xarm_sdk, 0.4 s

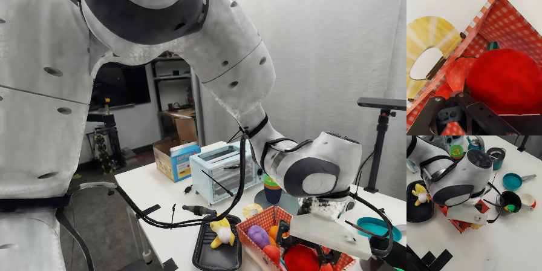R 497 -65 86, -16 13 -98, -54 82 20, 73. Camera 104 -282 570, 52 81 -28, 82 -56 -10
arm.set_servo_cartesian([497.4, -65.3, 86.5, 168.6, -3.2, -146.0])
arm.set_gripper_position(705)

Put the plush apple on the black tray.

arm.set_servo_cartesian([489.0, -55.2, 176.4, 168.3, -3.6, -146.0])
arm.set_gripper_position(319)
